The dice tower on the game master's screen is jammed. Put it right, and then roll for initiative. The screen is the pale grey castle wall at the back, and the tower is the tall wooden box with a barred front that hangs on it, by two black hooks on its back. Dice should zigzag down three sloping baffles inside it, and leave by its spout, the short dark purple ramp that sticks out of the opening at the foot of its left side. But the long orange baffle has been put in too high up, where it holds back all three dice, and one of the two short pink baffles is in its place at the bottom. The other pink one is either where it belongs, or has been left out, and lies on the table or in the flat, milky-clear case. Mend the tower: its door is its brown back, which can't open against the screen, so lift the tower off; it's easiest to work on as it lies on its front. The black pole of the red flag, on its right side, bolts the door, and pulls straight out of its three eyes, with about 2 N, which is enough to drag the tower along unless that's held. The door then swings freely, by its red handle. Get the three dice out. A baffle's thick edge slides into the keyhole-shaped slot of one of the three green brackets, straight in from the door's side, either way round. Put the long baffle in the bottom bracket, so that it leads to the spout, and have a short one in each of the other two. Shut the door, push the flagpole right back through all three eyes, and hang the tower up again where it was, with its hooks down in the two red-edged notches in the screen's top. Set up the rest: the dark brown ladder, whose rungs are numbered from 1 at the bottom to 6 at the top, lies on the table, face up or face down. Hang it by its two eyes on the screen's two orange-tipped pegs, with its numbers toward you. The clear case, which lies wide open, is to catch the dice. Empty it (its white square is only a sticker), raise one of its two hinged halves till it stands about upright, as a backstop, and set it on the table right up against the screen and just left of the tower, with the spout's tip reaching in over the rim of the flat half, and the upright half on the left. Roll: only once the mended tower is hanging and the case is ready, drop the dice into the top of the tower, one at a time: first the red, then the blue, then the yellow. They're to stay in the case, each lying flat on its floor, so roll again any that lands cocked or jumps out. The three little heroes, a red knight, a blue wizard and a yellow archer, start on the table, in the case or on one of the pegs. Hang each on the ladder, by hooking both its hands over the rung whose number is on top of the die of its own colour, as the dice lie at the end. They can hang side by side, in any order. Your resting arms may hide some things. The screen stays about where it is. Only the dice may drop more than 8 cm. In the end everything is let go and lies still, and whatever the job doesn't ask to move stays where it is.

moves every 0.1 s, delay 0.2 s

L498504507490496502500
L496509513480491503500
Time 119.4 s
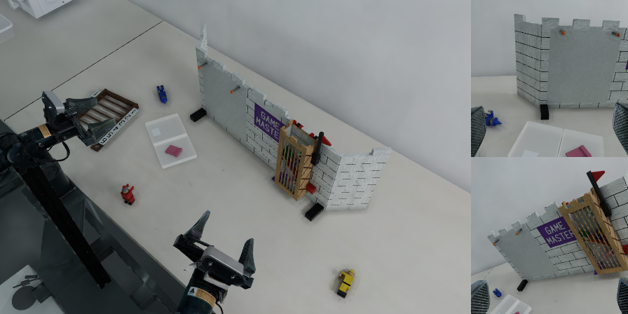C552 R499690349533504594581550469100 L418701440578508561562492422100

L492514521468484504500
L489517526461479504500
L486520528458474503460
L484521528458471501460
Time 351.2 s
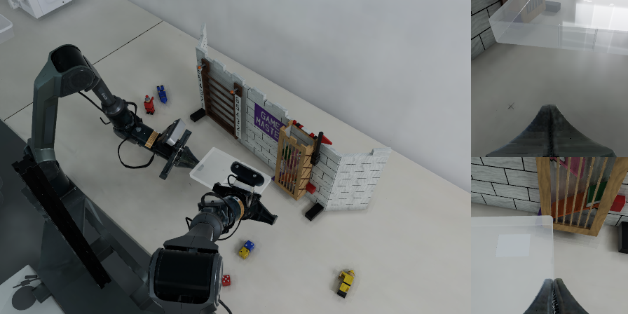C552 R516726389542565563583500444002 L479741423586541469466501406000

L500498494
L500498496
L500498497
hold
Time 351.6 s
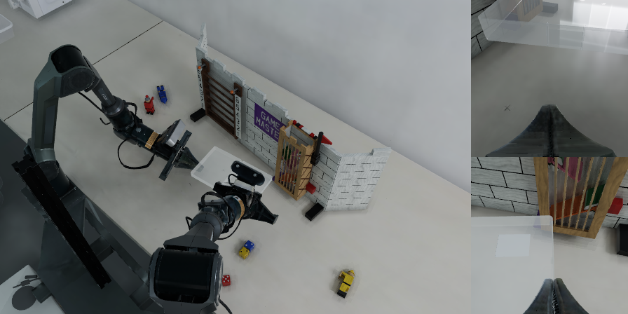C552 R516726390543565563583499444002 L479741422586540468465501406000

hold
hold
hold
hold
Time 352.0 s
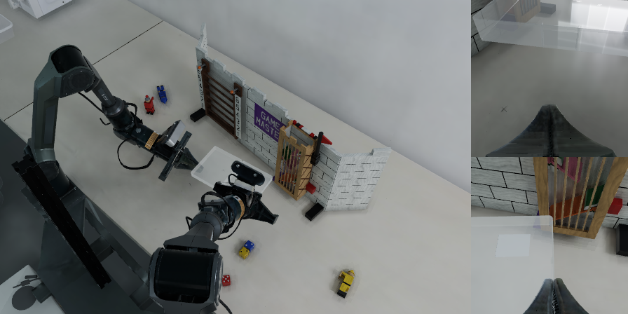C552 R516726390543565563583500444002 L478741421586540468465500406000

L513498496
L525498491
L533492490
L535488493
L525480498500497501500
L516471501500497501500
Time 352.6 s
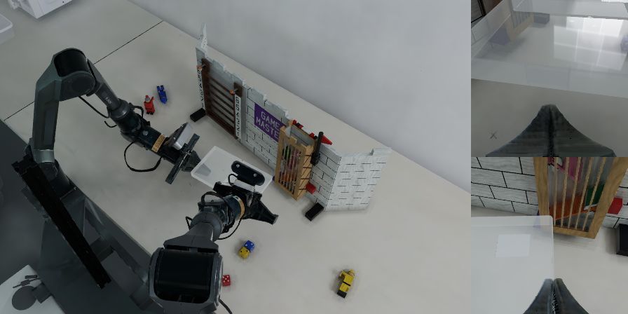C552 R516726390543565563583500444002 L486738416585540465462500407000

L511465503
L509463500
L510464498
L511466498
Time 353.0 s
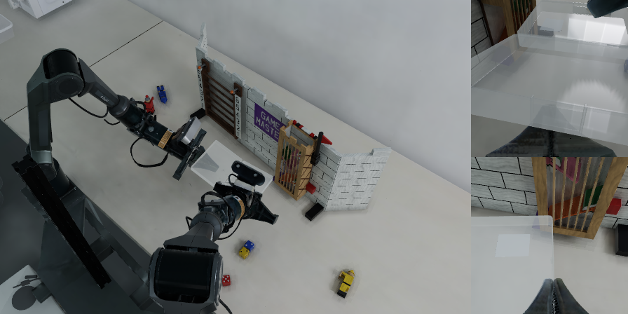C552 R517726390543565563583499444002 L490729415585540467464499407000

L512467498
L513468497
L514468496
L515468496
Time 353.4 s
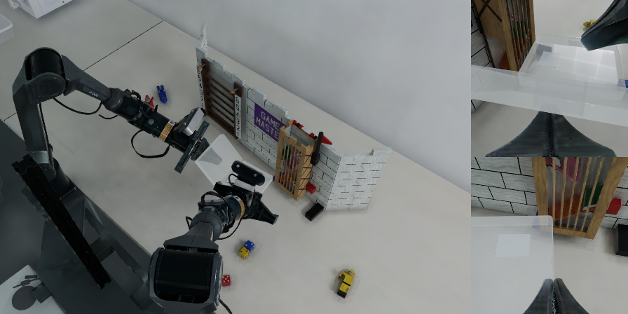C552 R517726390543565563582499443002 L493719413585541467464498407000

L513471498
L512475499
L508483502
L506489503502498499500
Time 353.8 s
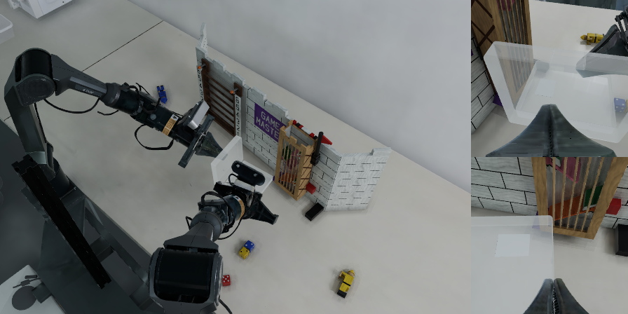C552 R517726390543565563582499443003 L496711411585541466464498407000

L504493505502498499500
L504494505502498499500
L504494505502498499500
L504494505502498498500
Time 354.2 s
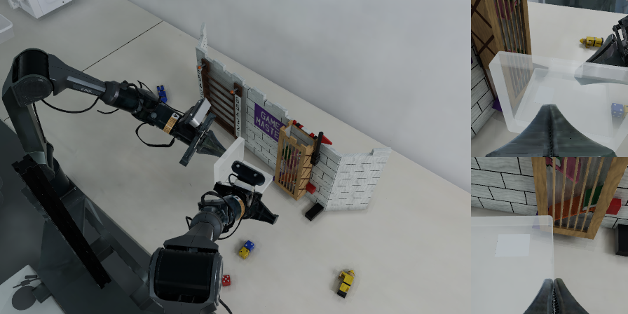C552 R517726390543565563582500443003 L497710410585541466463498407000

L504494504
L502496503
L502497502
L501499501
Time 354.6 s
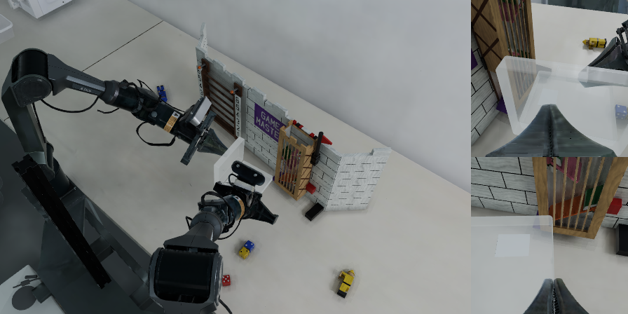C552 R517726390543565563583500444003 L498709411585541468465500406000

hold
hold
hold
hold
